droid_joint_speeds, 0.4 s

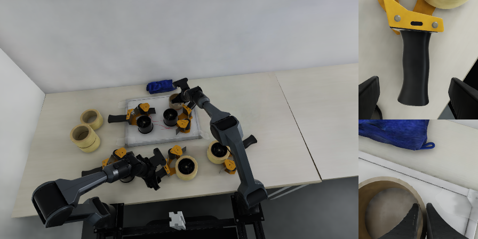R joints 21 142 -114 3 31 -3, 575 -80 51, 53 21 -82, 35 -93 -1, 7. L joints -52 81 -36 -8 39 11, 138 90 99, 9 -17 -98, -88 -47 0, 73. Camera -114 -22 1001, 50 -3 -87, -9 -100 -2

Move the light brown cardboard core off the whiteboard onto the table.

[0.00, -0.06, -0.04, -0.01, 0.10, 0.01, 1.00, 0.00, 0.00, 0.00, 0.00, 0.00, 0.00, 0.26]
